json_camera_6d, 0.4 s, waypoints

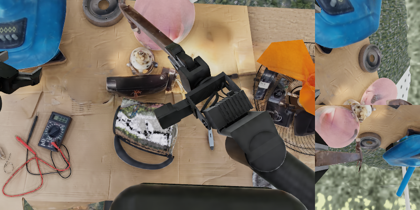R 40 -127 703, -47 -66 58, -23 -54 -81, 26. L -375 -129 827, 34 -57 75, 90 42 -10, 107. Camera 971, 0 -23 -97
{"right": {"position": [0.040, -0.127, 0.703], "rotation": [-0.852, 0.514, -0.100, -0.234, -0.544, -0.806], "gripper": 0.026}, "left": {"position": [-0.375, -0.129, 0.827], "rotation": [0.258, -0.711, -0.655, 0.903, 0.418, -0.098], "gripper": 0.107}}

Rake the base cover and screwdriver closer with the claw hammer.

{"right": {"position": [-0.017, -0.206, 0.754], "rotation": [-0.815, 0.568, -0.111, -0.243, -0.511, -0.824], "gripper": 0.000}, "left": {"position": [-0.375, -0.129, 0.827], "rotation": [0.258, -0.711, -0.655, 0.903, 0.418, -0.098], "gripper": 0.107}}
